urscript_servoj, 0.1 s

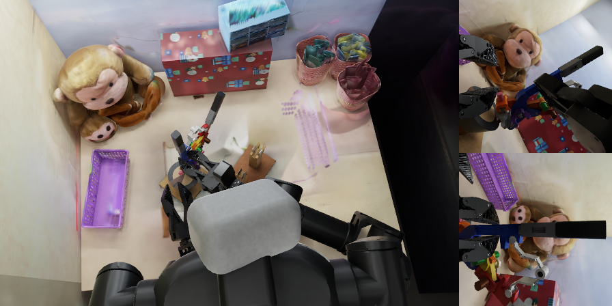R joints -16 -28 59 -115 -28 19 -17, 415 130 193, 68 69 -26, 71 -71 -1, 18. L joints 29 11 -23 -93 -34 -13 52, 345 174 130, 97 19 13, 23 -82 -53, 35. Camera 6 15 1266, 35 -2 -93, -10 -99 -2
servoj([-0.2718, -0.4828, 1.0216, -2.0047, -0.4899, 0.3269, -0.2916]) # right
rq_move(205) # right
servoj([0.5079, 0.1856, -0.3950, -1.6308, -0.5917, -0.2349, 0.9151]) # left
rq_move(158) # left

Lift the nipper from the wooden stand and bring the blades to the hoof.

servoj([-0.2674, -0.4780, 1.0278, -1.9813, -0.4758, 0.3007, -0.2856]) # right
rq_move(255) # right
rq_move(155) # left
